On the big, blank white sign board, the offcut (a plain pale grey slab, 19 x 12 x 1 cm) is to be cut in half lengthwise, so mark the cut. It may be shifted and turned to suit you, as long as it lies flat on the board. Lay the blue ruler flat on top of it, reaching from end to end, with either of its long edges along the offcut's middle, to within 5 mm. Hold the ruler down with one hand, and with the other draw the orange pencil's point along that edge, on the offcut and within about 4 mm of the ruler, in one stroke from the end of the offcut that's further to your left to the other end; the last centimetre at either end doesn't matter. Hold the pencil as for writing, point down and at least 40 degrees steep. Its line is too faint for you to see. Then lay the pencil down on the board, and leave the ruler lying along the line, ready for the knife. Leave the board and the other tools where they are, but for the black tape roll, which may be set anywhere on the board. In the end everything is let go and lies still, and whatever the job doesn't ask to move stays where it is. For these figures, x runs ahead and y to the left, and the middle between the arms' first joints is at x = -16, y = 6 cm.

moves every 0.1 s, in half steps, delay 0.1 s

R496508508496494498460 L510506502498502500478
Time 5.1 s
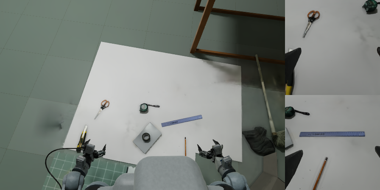C566 R595813312476558578596502528102e623721177 L436813312522559578596502472102e422730172

R494514514494488498460 L518510505496502502478
R489522528490478496460 L532516509494504502484
R487534532484472493472 L542518511494506502495
R489534540484468491484 L552524514492508504500
R487536540486468492493 L560528514490508504500
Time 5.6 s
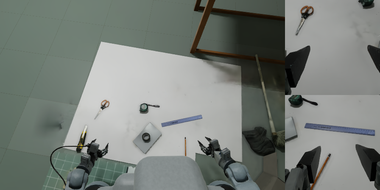C566 R592818317466566567590502544050e631723188 L442818313523564574595502469080e421733175

R489538542486468490500 L565526518490508502500
R489538540484468487500 L563526518490508504500
R489536542486468488500 L561528518490508504500
R489538542488468488500 L563528518490508504500
R491540542488468486500 L562530516488508504500
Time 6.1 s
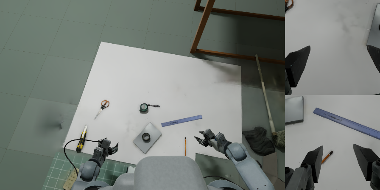C566 R588827326456577546573502568046e641728213 L457826316525572565593501462080e421741183

R491538542488468486500 L564532516488508504500
R489536544488468486500 L561530518490508504500
R489536544491470484500 L562532516490508504500e500536554
R487536544491470484500 L562532514490508506500e502536556
R485536544491468484500 L562534514488508506500
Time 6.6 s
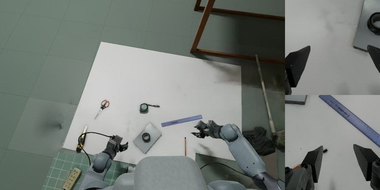C566 R585838335457588523548501588046e639736238 L473835319526580554590501456080e420751198

R486536546493468484500 L562532516490508506500
R487536544495468484500 L559532518490508506500
R487538542495470482500 L558536512488510508500e411488647
R487538542497470482500 L556536514490512510500
R485536542497468484500 L562534514490510508500
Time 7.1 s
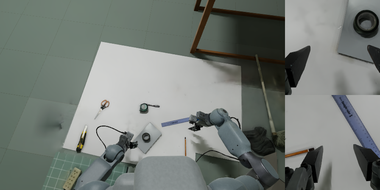C566 R582846344466594508524500597046e631742258 L487842322525586545587500451080e412754220

R487536540497468482500 L558534514490510508500
R489534540499470482500 L552532516492510508500
R489532534499474484500 L544530513492508508500
R495526524498482488500 L536522511494506506500e513498576
R495520520500484490500 L526516511496504504500
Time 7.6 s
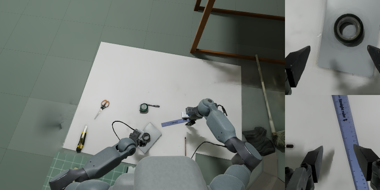C566 R578854353479598500498500600046e620744276 L500850324524590535584500445080e412755246

R497520518500484490500 L520514509496504504500
R493516518500486492500 L518512505e511496542
R496514514500488494500 L514510508
R500510510500492494500 L512508504498502502500
R498510508500492494500 L512508502e505490538
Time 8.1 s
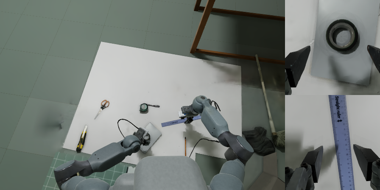C566 R578858358486599498485500599046e613744283 L506853326522592532582500443080e415754257

R496510510500492496500 L512506506498502502500e502486546
R496510512500492496500 L508506508
R498508510502492496500 L506506506498502504500
R498504506 L506506500e503492524
L502502502e497490520
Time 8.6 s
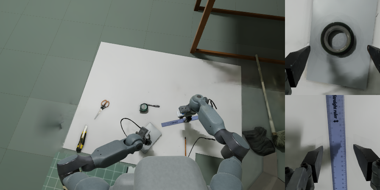C566 R577860360490599498480500598046e610744286 L508854326522593530582500442080e416753263

L498500504
L496500502
hold
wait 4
R500516500 L500508504
R502530500 L502518506
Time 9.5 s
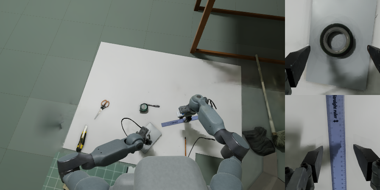C566 R577860360490599498479500598046e609744286 L508855326521593530581500442080e417752265

R502538496 L504526508
R506534496 L508528508e509488536
R504526496 L504522508e505482544
R504514496 L500518510
R502508498 L502516506
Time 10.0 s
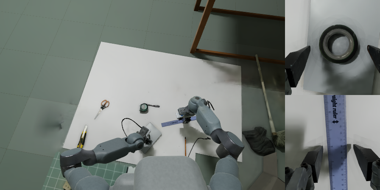C566 R577867360490599498479500598046e604746287 L508860329521593530582500442080e418751271

R502506498 L506516502
R502504498 L504510502e505486528
R502504498498500500492 L504512502502498500494e503482532
R500504498498500500492 L502512506502500500494
R500502498500500500494 L502512500500502500495
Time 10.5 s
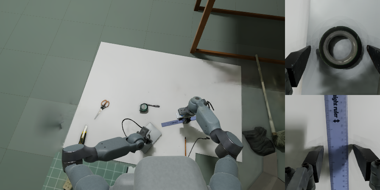C566 R577868360490599498479500598042e604746288 L509863329521593531582500443077e420749275

R502502498500500500495 L502504500500500500484
R502502496 L504500500500500500485
R504504496498502498482 L506500500500500500476e501488518
R502502496500502498483 L506500498500500498483e501488518
R500502496500500500488 L502498502502502500489
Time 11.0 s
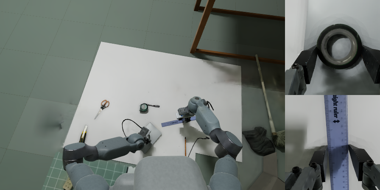C566 R577869360490599498479500598031e603746288 L509865329521593530582500443058e420748277

R500500498500500500490 L500500500500500500489
R504500500500500500490 L500500498500500500489
R504500500500500500490
hold
hold
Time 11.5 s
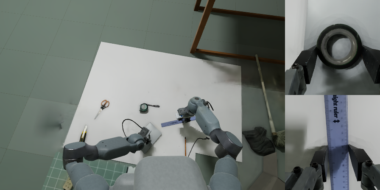C566 R576869360490599498479500598030e603746288 L509865329521593531582501442058e420748278

hold
hold
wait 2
R498482500 L498486500
R498462500 L498472502
R468458491500492500490 L482474513
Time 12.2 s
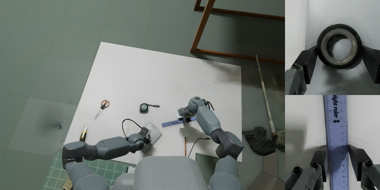C566 R578867359491600497479501598030e605746287 L509863329521593531582501442058e419747278

R437464480500486502490 L465480527
R437478480500486502490 L461490525e479468519
R441490478502486502490 L461496527e481468521
R437496474502484500490 L457500527
R431498470500482502490 L447504530
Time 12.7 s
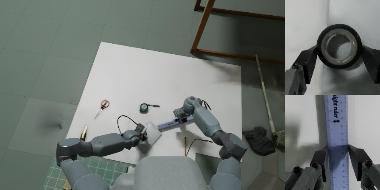C566 R567861355491600497470500595030e607746285 L502860334522593531582500442058e414741281

R425498472500482502490 L447504532
R425498472500482502490 L449502532
R425500470498482502490 L447502532
R427498470500482502490 L447502532e486474512
R425498470500482500490 L447504532e488474514
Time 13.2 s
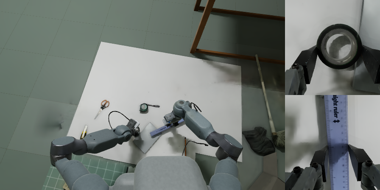C566 R552861349491599495457501590030e604748285 L490860341522593531582500442058e410736281

R427498470500482500490 L445504532
R425498470500482502490 L449508528
R427498470500482502490 L453510526
R429500470500482502490 L457510525
R427498470500482502490e469500517 L471516517
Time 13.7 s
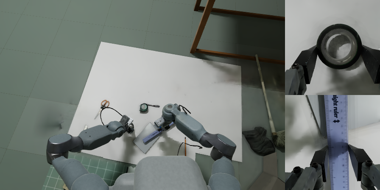C566 R536861342492599494444500583030e598750286 L479861347522593531582500442058e407732283

R427498468500482500490e467498519 L488522508
R429496474500482500490 L496524500
R435496478500484502490 L498518496
R447498480500486502490 L498510498
R455498483500488500490
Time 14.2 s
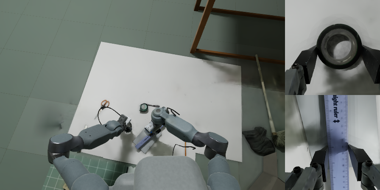C566 R520861335492599492433501574030e590751289 L476865349521593531582501443058e408732283

R460498485500490500490 Le504494510
R468498491500492500490 Le502492510
R476498491e489490516
R478496493500496500490e493488516
R480496495502494500490
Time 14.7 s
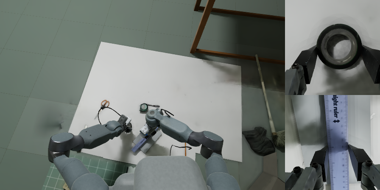C566 R514861332493599492428501570030e586751291 L476865349521593531582501442058e409732284

R478496495
R478498493500496502490
R478498493500494502490
R482498495
R488496500e496492510
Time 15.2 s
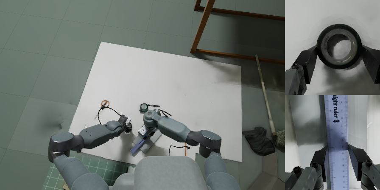C566 R510861330493599491426501567030e584750292 L476865349521593531582501442058e409732285

R492496502e500492510
R496498502
R496498500
R496498500
R496498500
R496498500
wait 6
R498508498 L500504500
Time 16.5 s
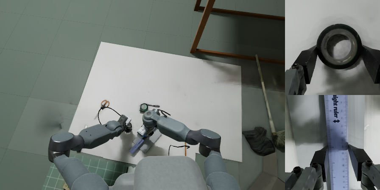C566 R509861331493599492426500567030e583750293 L476865349521593531582501442058e409732285

R498514498 L500508500
R500518498 L498512498
R502518498 L498512496
R502518498 L498508494
R504518498 L500504496
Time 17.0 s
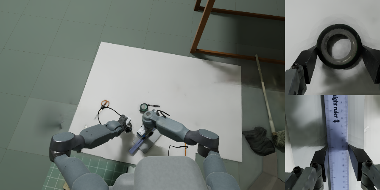C566 R508863331493599492426500567030e582750293 L476867350521593531582501443058e410732285

R504516496 L502502496
R504510498 L500502496498500500514
R502506498 L500502496498500500505
R502504498
R502502498
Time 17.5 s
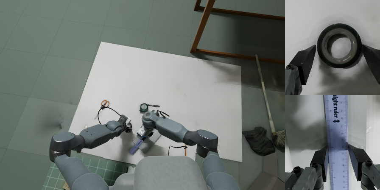C566 R508865331493599492426500567030e581751292 L476867349521593531582501443064e410732285

hold
hold
hold
R502502500502500500514 L500500500500500500513
R502502500502500500512 L500500500500500500513
R502500500500500500510 L500500500500500500510
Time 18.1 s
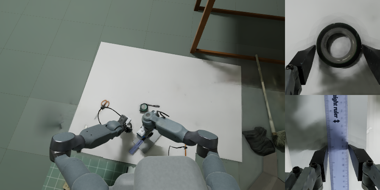C566 R508865330493599492425500567035e581751292 L476867349521593531582500443069e410733285

hold
hold
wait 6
R500480500 L500486500
R500462498 L500472500
R524460491500492500500 L508458500500500496500
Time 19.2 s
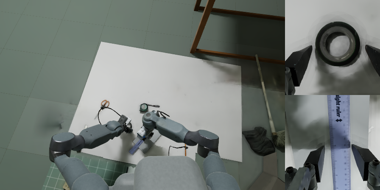C566 R509863330493599492426500567041e583750292 L476866348521593530582500443075e409732285

R549468480500486502500 L514452500498502494500
R549482482500488500500 L514462498498502494500
R547490478500486500484 L522478495494504490460
R551494474500480502484 L530494487488504488460
R565498476500482500488 L526498491490504488460
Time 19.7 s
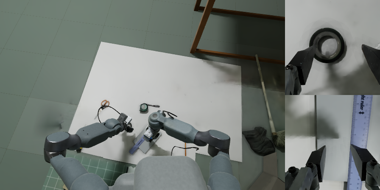C566 R520858326494599491419500559033e595747291 L480859346527593526580492441056e406728284

R561498474500482500500 L528498493490504488460
R559496472500482500500e556476490 L528500491488504486465
R561498472500484500500e554476490 L528500493488504488478
R561498474500482500500 L524502493490504488495e513494518
R563498472500480500500 L528502491488504486500e515496521
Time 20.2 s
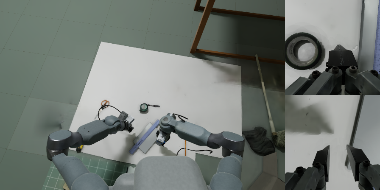C566 R538857320495599490410500544026e611741288 L489858342541590513576474440000e409729287

R561498476502482500500 L522502491488506488500
R561498474500482500500 L522502491488504490500
R563496472500482500500 L524502491488504488500
R561498476500484500500 L526502491490504488500
R561498474500484500500 L522506491490504490500
